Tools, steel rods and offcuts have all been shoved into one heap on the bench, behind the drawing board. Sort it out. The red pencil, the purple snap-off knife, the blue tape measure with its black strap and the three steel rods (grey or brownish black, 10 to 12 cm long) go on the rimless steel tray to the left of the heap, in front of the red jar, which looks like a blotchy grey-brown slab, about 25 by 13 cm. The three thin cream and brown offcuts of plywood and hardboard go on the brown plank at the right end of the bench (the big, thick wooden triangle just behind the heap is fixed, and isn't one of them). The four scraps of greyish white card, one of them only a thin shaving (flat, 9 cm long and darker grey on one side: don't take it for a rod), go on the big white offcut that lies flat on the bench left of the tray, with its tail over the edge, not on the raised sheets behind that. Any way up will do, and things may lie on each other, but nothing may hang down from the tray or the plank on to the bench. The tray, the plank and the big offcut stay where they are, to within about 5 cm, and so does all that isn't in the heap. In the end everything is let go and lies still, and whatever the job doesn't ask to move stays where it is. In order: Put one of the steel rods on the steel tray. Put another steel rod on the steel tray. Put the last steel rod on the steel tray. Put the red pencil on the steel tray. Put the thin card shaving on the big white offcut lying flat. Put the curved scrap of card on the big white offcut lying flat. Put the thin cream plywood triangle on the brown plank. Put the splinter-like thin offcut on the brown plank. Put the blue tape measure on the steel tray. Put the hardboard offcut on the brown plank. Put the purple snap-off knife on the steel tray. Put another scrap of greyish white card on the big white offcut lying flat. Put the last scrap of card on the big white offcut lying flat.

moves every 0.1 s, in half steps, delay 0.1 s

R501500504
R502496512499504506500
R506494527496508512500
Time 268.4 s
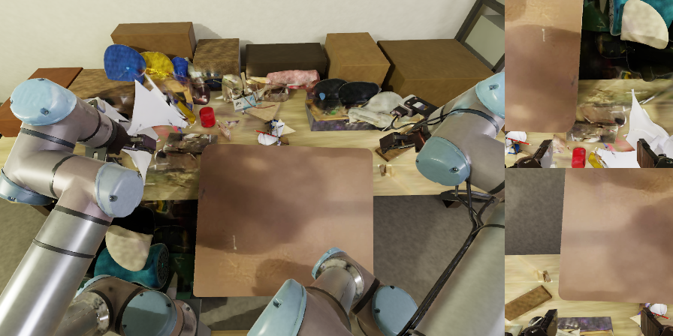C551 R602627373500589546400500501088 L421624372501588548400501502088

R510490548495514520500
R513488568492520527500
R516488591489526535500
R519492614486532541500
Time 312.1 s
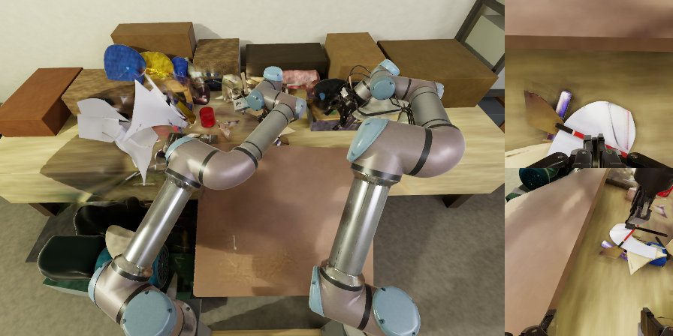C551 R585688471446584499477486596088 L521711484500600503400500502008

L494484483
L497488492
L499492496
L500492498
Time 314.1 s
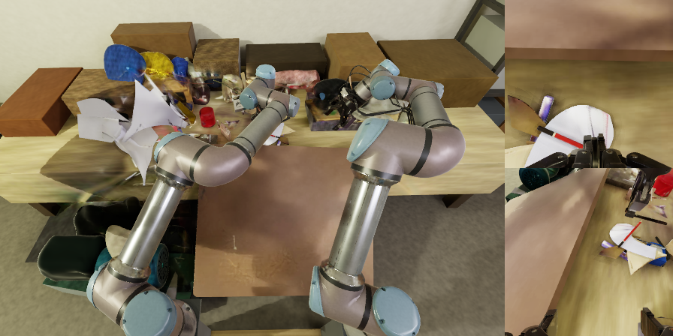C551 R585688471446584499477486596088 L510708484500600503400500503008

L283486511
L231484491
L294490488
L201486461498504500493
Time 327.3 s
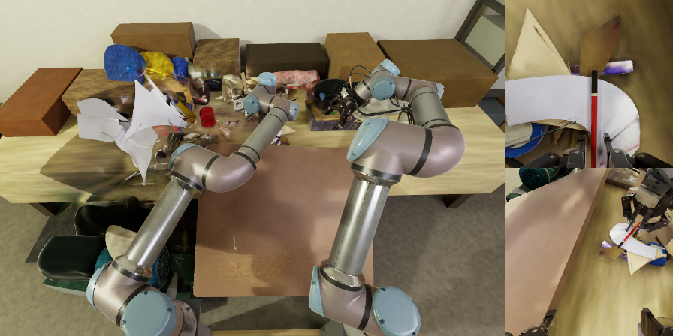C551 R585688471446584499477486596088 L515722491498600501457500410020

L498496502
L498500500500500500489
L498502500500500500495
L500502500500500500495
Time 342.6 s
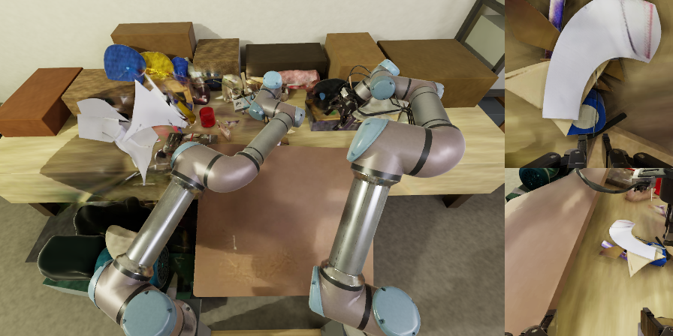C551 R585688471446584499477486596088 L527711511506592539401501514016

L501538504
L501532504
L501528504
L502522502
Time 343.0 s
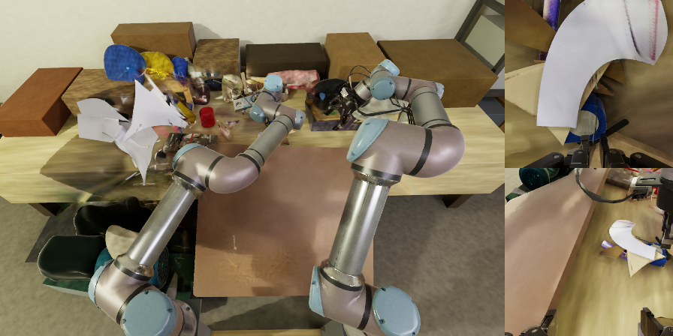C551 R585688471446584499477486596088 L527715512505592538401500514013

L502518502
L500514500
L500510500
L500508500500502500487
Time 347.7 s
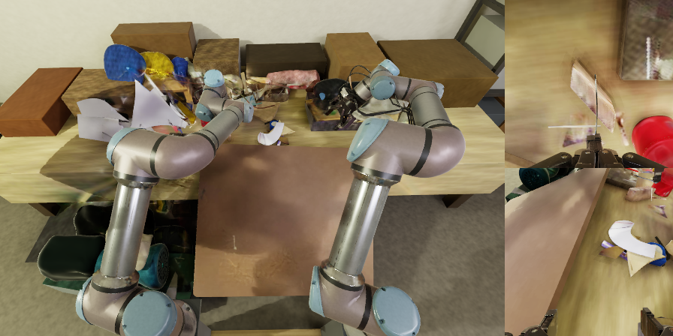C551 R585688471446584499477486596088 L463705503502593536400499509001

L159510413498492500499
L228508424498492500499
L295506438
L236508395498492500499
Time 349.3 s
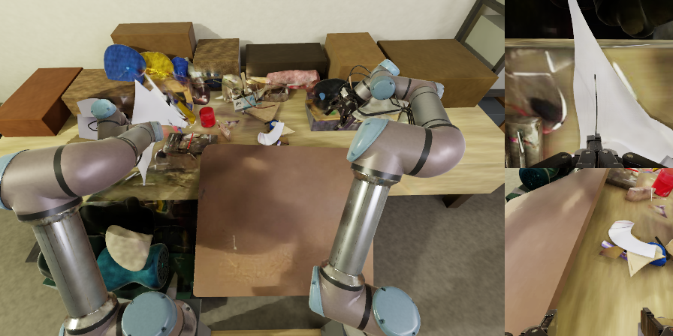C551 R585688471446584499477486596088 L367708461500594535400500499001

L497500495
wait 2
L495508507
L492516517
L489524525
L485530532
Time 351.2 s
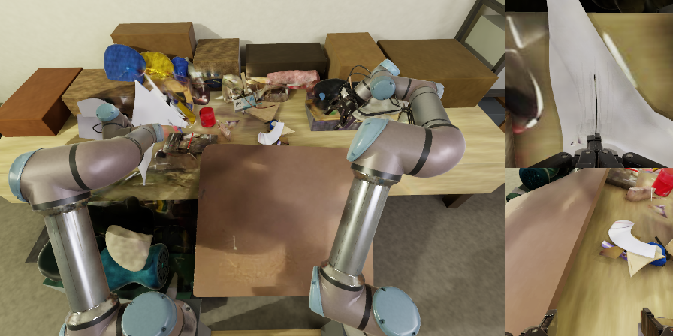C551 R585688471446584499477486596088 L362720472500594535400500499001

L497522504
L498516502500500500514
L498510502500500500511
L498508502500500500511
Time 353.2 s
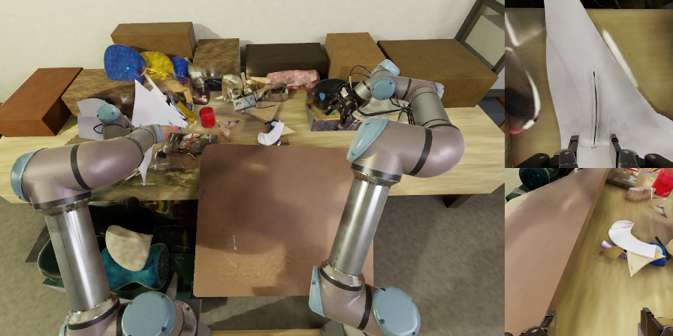C551 R585688471446584499477486596088 L362721472500594535400500499042

L504448488500500500539
L503454490500500500536
L506454489500500500531
L506454487500500500519
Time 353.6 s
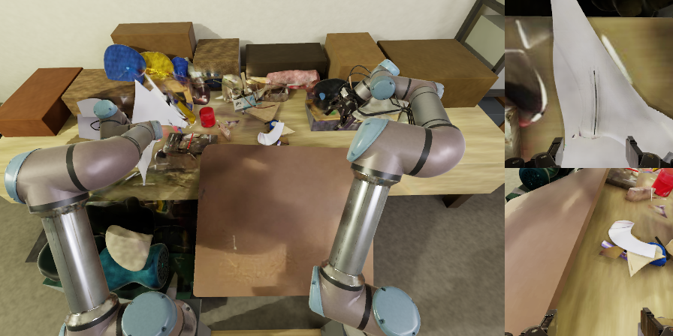C551 R585688471446584499477486596088 L362715471500594535400500499075

L506454485500500500506
L506452485
L506450483
L508450483
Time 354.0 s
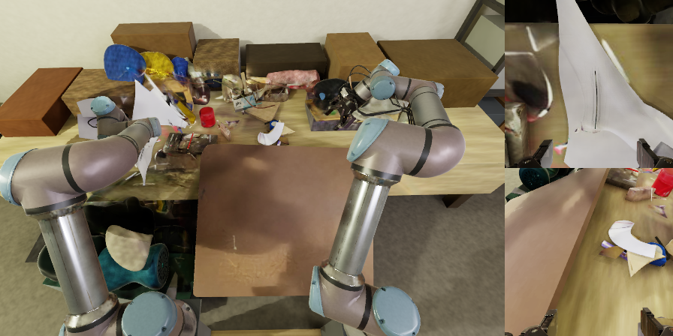C551 R585688471446584499477486596088 L363710469500594535400500499088

L508448483
L506456485
L506466489
L503478492
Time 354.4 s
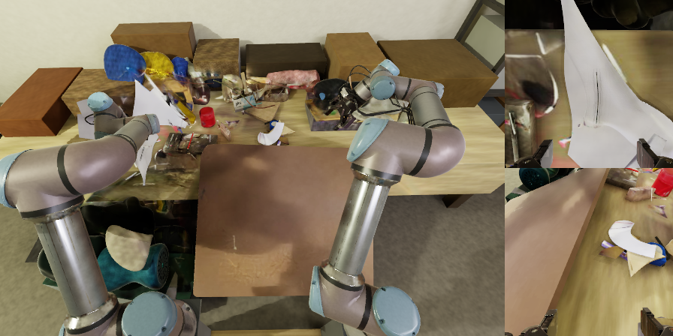C551 R585688471446584499477486596088 L364705467500594535400500499088

L503486494
L503490496
L500494498
hold
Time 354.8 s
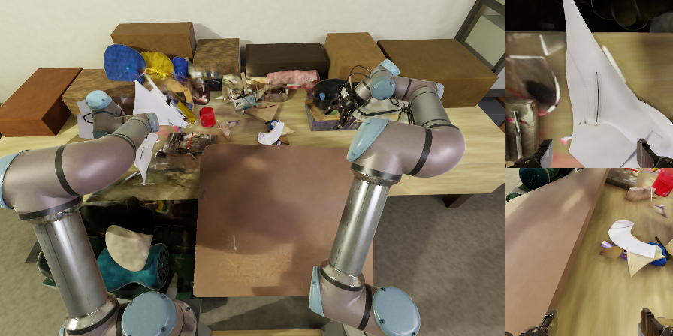C551 R585688471446584499477486596088 L364703467500594535400500499088

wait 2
L519500511500506500500
L570504538498522502500
L649508577495546503500
L745516614491574507500
L718518601491566507500
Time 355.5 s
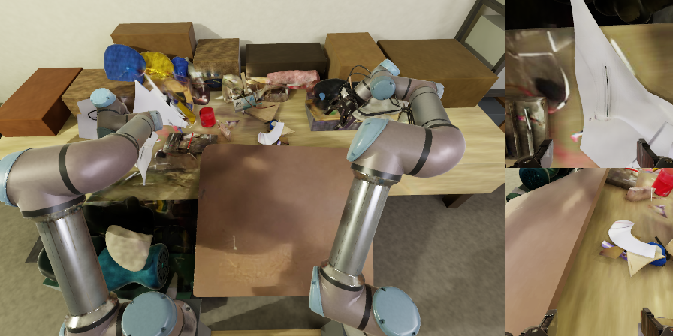C551 R585688471446584499477486596088 L372703471502594534400499507088

L793522613489586509500
L727518580493566505500
L809524585491588507500
L744520560493568505500
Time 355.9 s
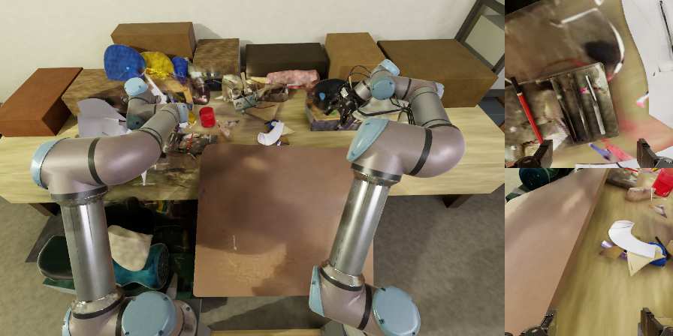C551 R585688471446584499477486596088 L402705483509595529408497538088

L831526558491592507500
L759520538493572505500
L838526526491594507500
L763520514493572505500
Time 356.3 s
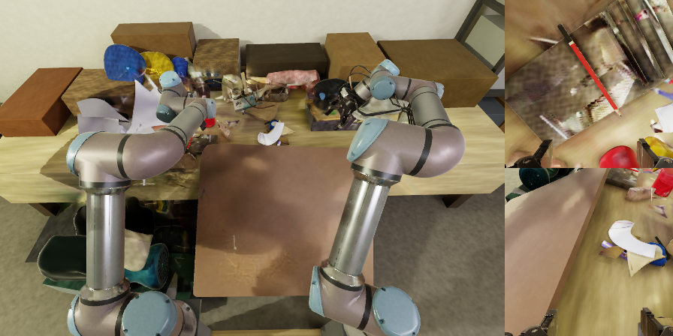C551 R585688471446584499477486596088 L436707491515596522425497566088

L828526495493590505500
L752520488495568503500
L801524467494582503500
L726520468495562503500
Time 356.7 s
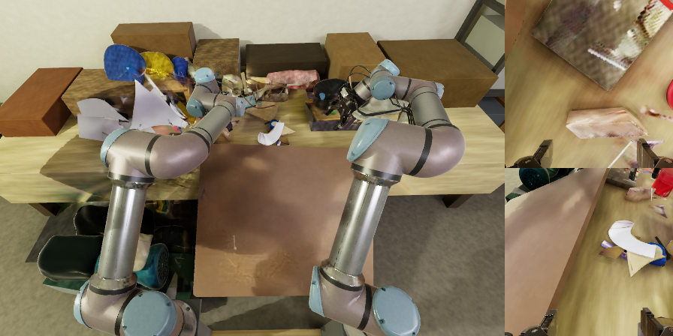C551 R585688471446584499477486596088 L471709491519597513451498587088

L755522452495570503500
L746522443495568503500
L711518446496558501500
L655514459496542501500
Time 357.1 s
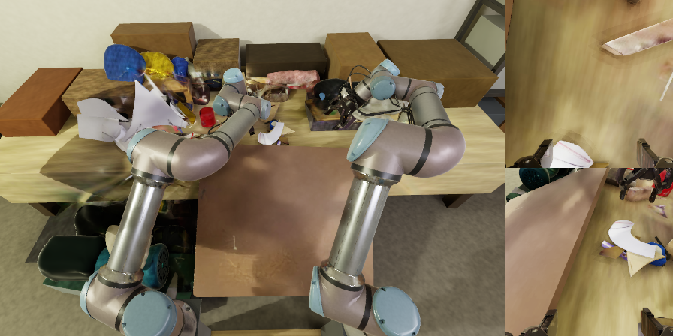C551 R585688471446584499477486596088 L501711487520598506478499598088

L595510473498526500500
L551508485498514500500
L525506491500508500500
L513504496
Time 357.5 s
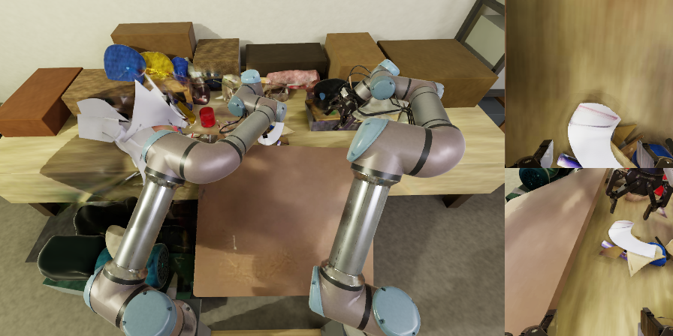C551 R585688471446584499477486596088 L515712483521598502492500600088

L506504499
L504504499
L502504500
L502504500
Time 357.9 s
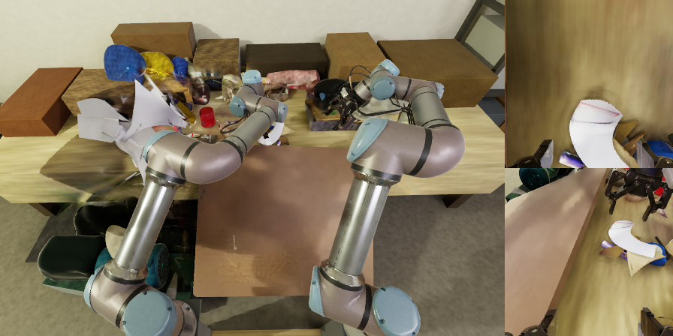C551 R585688471446584499477486596088 L516712482521598502493500600088

L502504500
L502504500
L502504500
L502504500
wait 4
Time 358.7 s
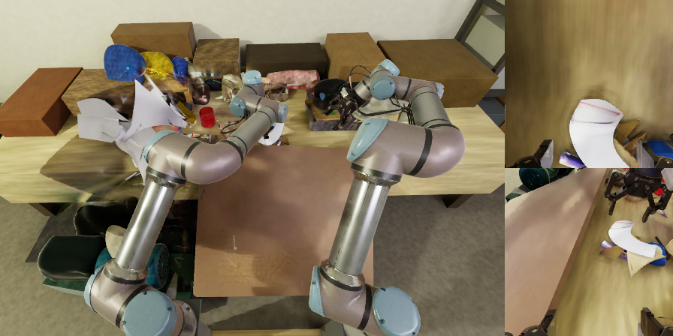C551 R585688471446584499477486596088 L517713482521598502493500600088

hold
L492502501507510507487
L486508500512522514487
L480512499519532523487
L476510501524540528490
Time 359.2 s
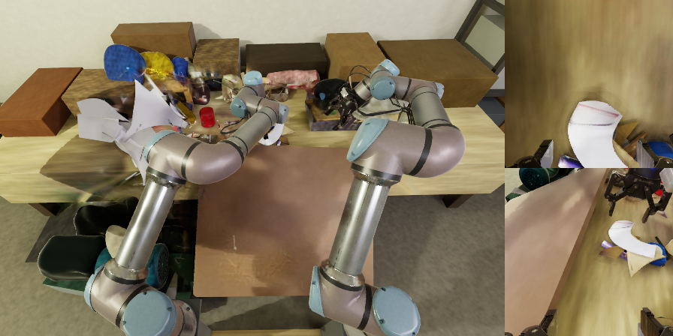C551 R585688471446584499477486596088 L516714482518598503497498600084

L476512501526542530494
L474512500528544530500
L480520501521534523500
L486528502514524516500
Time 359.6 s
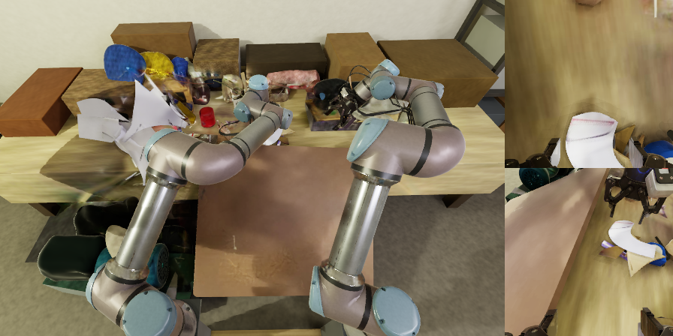C551 R585688471446584499477486596088 L513716483508599511515488598075

L492536501509514509500
L496542501503508505500
L498542502
L500544500
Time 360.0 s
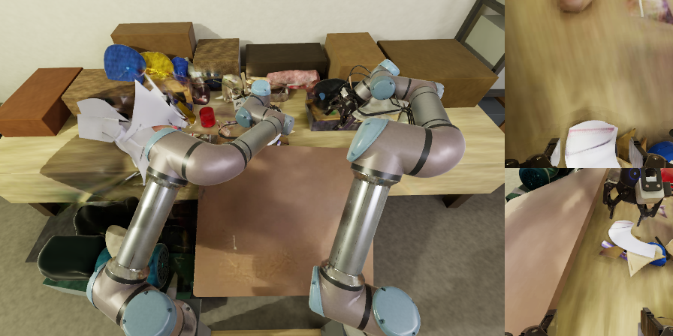C551 R585688471446584499477486596088 L512719483504599516523484596075

L500538500
L500532500
L498526500
L498520500
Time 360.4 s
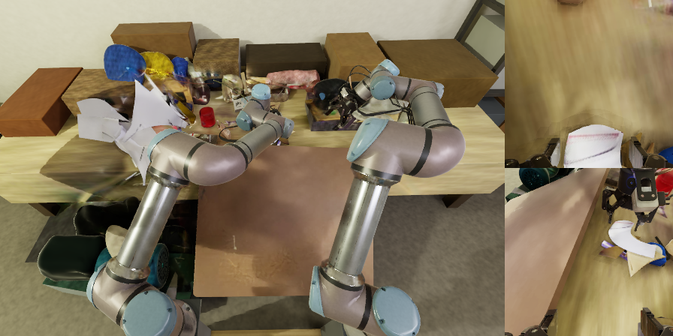C551 R585688471446584499477486596088 L512724483504599516524484596075

L498516498
L498512498
L498508498
L498506498500498500460
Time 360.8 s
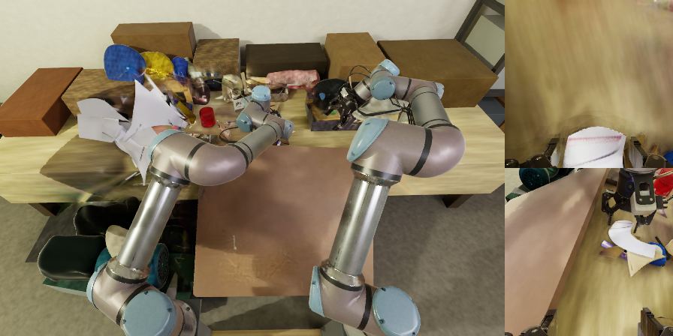C551 R585688471446584499477486596088 L512725483504599516524484596075

L498504498500498500460
L498504498500498500460
hold
L498500500500500500460
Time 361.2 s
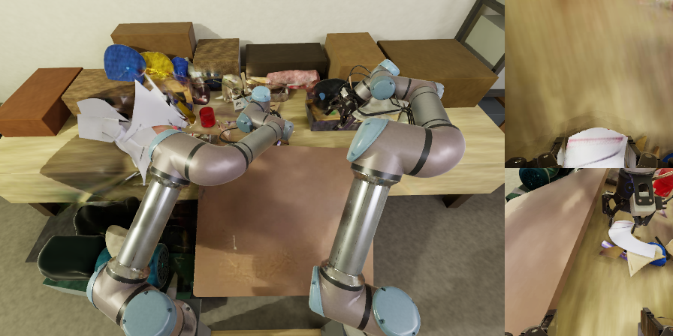C551 R585688471446584499477486596088 L512726483504599516523484596066

L498500500500500500460
L498500500500500500460
L500500500500500500460
L500498500
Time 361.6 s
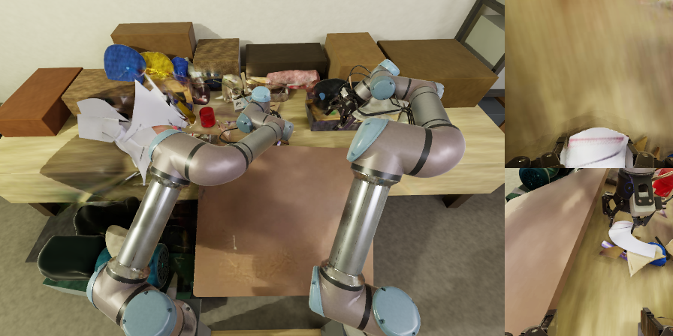C551 R585688471446584499477486596088 L512726483504599516523484596061

L500498500
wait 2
L498486500
L500474500
L500462500
L500450500
L502444502
L500444502
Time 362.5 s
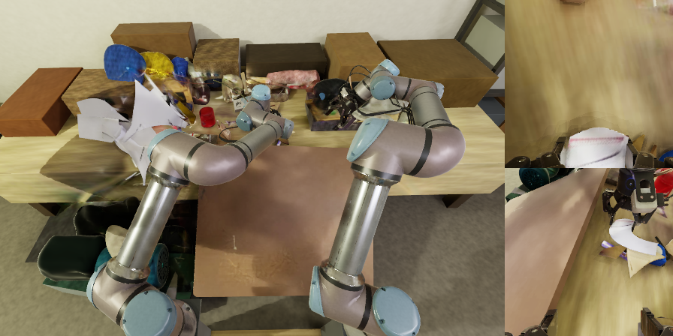C551 R585688471446584499477486596088 L512723483504599515523484596061

L502454502
L499458494
L496460485
L493460479
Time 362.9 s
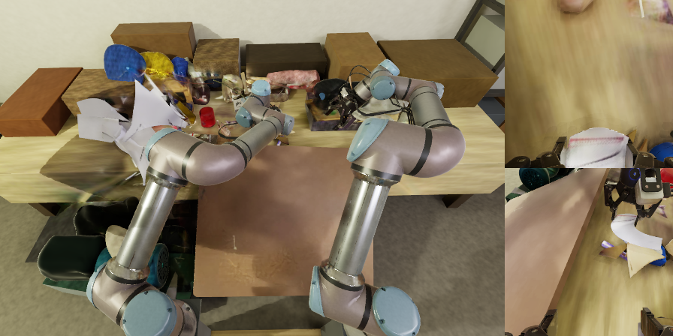C551 R585688471446584499477486596088 L512718483504599515523484596061

L490462470
L488462468
L488464470
L491472477
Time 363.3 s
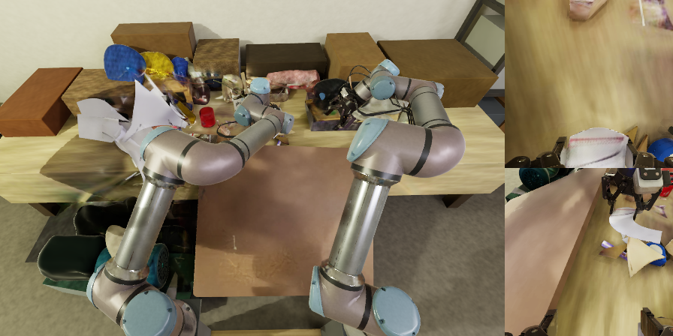C551 R585688471446584499477486596088 L511714480504599516523484596061

L494480485
L497486492
L499490496
L500492500
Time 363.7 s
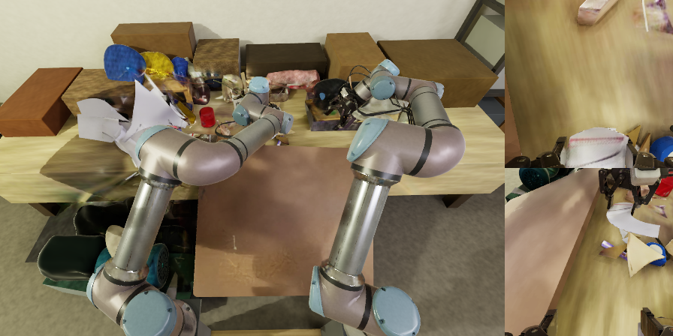C551 R585688471446584499477486596088 L510712477504599516523484596061

L500494500
L500496500
hold
hold
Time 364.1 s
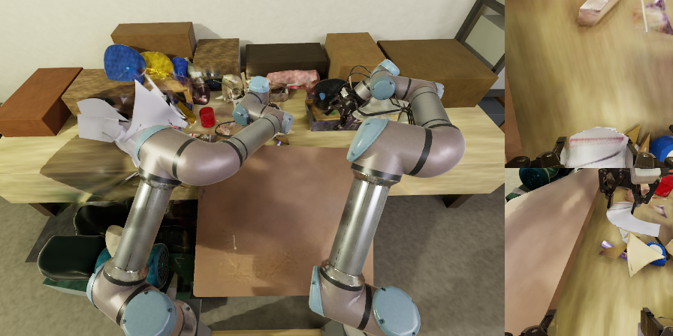C551 R585688471446584499477486596088 L510711477504599516523484596061

hold
L475498507500498500490
L403498519496488501490
L296498531492476503490
L173498532487460504490
L210500525490464503490
L278500514492472501490
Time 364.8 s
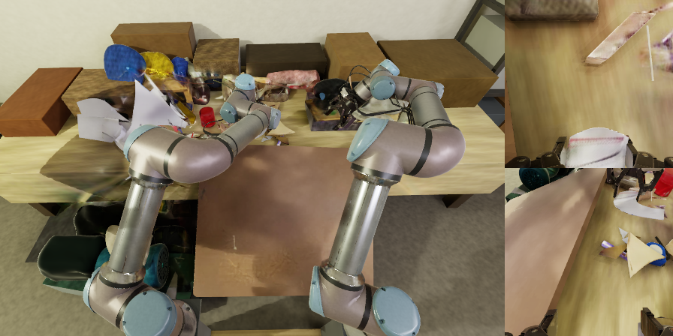C551 R585688471446584499477486596088 L490711480501599513515487598061

L216500497490464501490
L281500492492472501490
L169500467486456500490
L234500468488466500490
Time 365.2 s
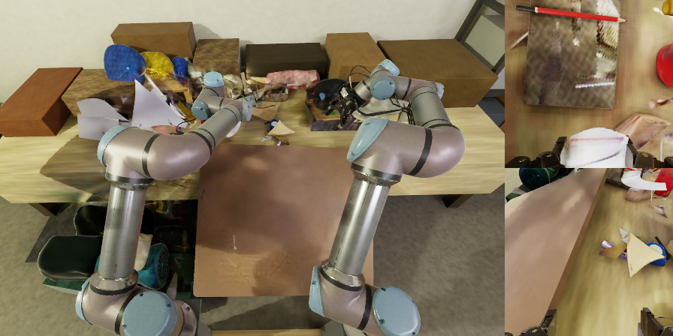C551 R585688471446584499477486596088 L458711481499600510501490600061

L296500472490474501490
L226498440488464500490
L287498449490472501490
L192498405486456498490
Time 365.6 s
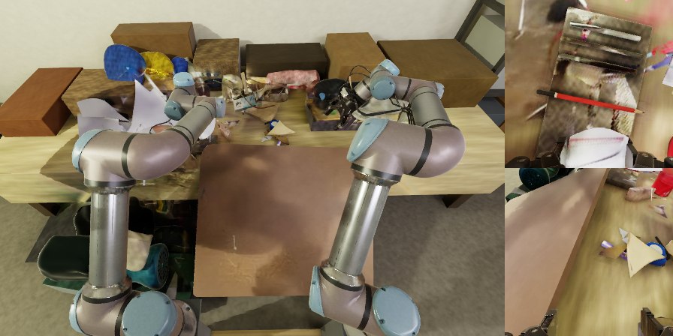C551 R585688471446584499477486596088 L428711477498600505487495599061

L257498420490466499490
L203498383486456496490
L277498405490466497490
L252498377488462496490
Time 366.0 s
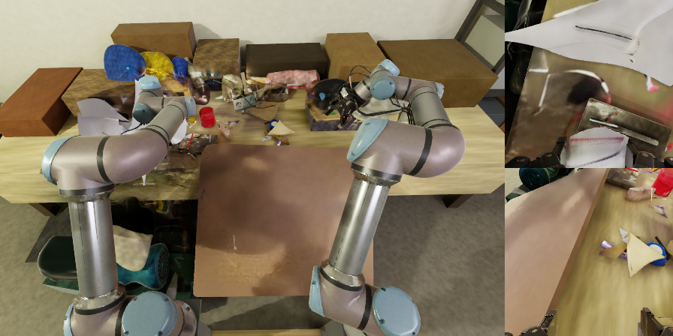C551 R585688471446584499477486596088 L395711467498600499472500596061

L319498405492472497490
L317498392492472497490
L351498407492476497490
L393498429494482497490
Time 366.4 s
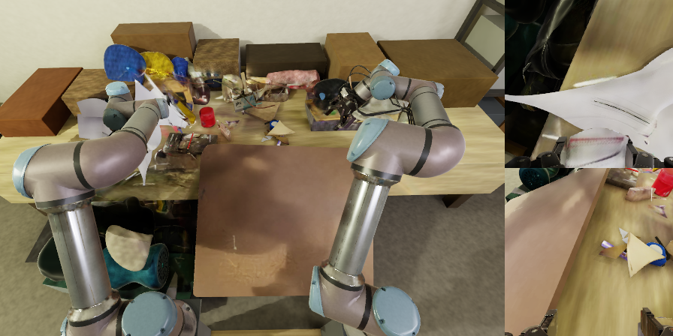C551 R585688471446584499477486596088 L370710455500600496459504591061

L430500452496488499490
L463500475498494500490
L482500487
L491500493
